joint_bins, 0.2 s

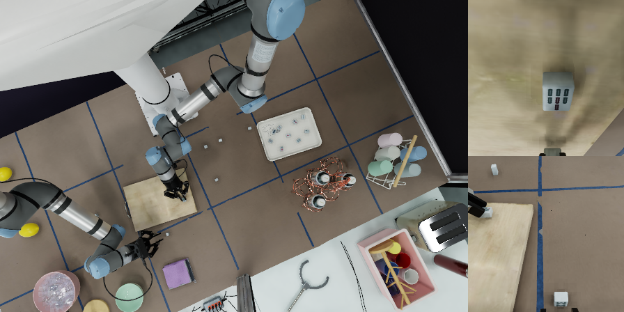R joints 55 -52 39 4 142 -6, 619 -300 50, 2 64 -77, 100 -4 0, 28. L joints -14 -151 -61 -112 -55 102, 491 -115 44, 71 -1 -71, 1 100 0, 15. Camera 521 155 1396, -8 4 -100, 42 91 0

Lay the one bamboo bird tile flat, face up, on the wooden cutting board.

128 128 128 128 128 128 82 128 128 129 128 128 128 1
